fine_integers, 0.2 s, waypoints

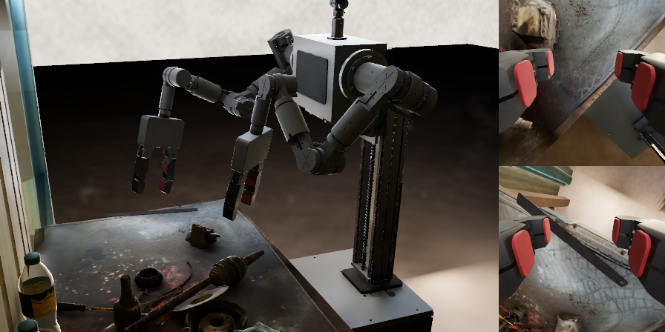R 682 -315 71, 24 12 -96, -86 -43 -27, 106. L 436 37 108, 15 -18 -97, -76 -65 0, 106. Base. Camera 923 1594 856, -30 -89 -34, -95 32 0
68204,-31494,7125,-24680,15332,-2063,10600,43569,3687,10781,27516,-12583,3208,10600,0,0,0

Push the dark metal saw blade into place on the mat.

68234,-31479,7163,-24721,15305,-2050,10600,43572,3681,10798,27604,-12625,3096,10600,2967,586,0
